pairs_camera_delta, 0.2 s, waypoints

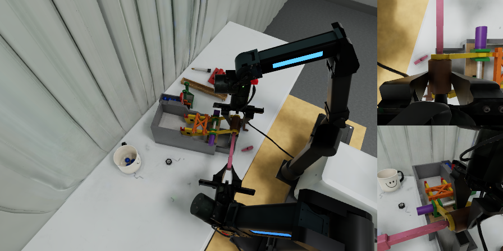R 174 -5 824, 3 72 69, -97 -15 20, 38. L 135 139 740, 25 -68 69, 97 14 -21, 14. Camera 874, -1 -52 -86

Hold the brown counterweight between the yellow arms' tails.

R: position x=+0 y=+0 z=+0 grip=-38 | L: position x=+0 y=-7 z=+3 rotation rx=+0.3 ry=-0.9 rz=+0.6 grip=-14
